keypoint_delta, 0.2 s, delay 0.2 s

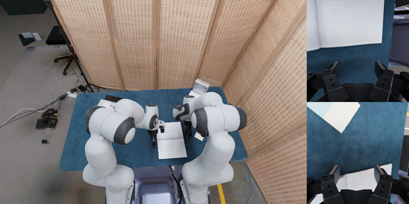R 264 1175 499, 5 86 -50, 8 -50 -86, 60. L 2 1171 429, 4 87 -49, 7 -49 -87, 60. Camera 1227, 0 82 57, 100 0 0

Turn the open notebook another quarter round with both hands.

R500525498499503506498501497 L506527497502499496500502505
